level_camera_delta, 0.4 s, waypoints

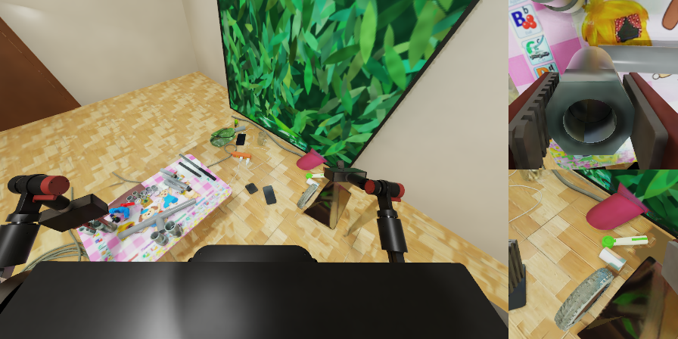R 406 652 509, 2 64 76, 100 -2 -1, 70. L -625 664 225, -5 100 -3, 85 6 53, 30. Base. Camera 811, 1 79 61, 100 -1 0

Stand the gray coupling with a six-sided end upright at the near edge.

R500500500501500500500 L627541453498563498488 B499500500
